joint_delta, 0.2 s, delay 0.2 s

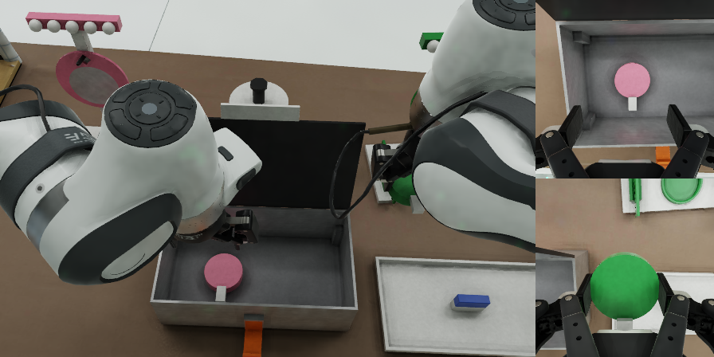R joints 29 -14 0 -135 -8 130 30, 448 -180 186, 19 -2 -98, 8 -100 3, 65. L joints -21 -22 -27 -146 -3 136 -44, 346 111 141, 19 -1 -98, 4 -100 1, 88. Camera 36 4 733, 59 4 -81, 9 -100 1

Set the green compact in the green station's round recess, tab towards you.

R484541452492523563411459 L534603459501578586423500
